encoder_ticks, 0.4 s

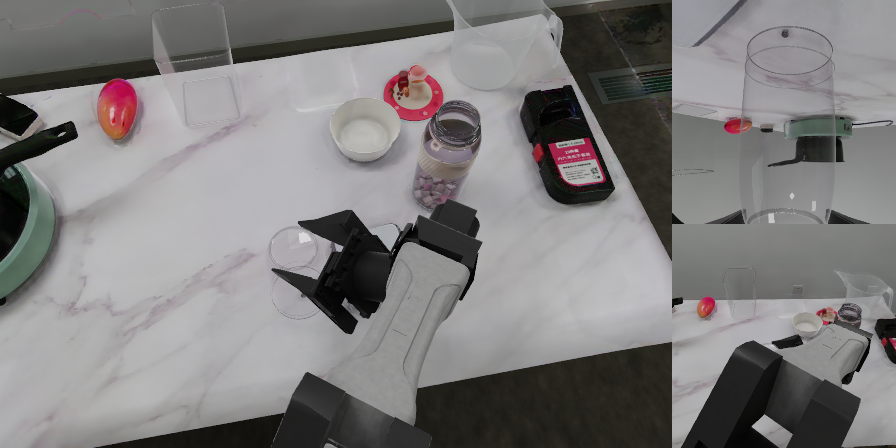R joints -56 83 56 -65 -56 87, 263 -93 179, 67 49 -56, -58 81 0, 66. Camera -7 -1 804, 39 -22 -89, -49 -87 0
1412,2988,2680,1304,1408,3037,66

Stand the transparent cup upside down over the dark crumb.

1405,2997,2646,1348,1405,3024,26
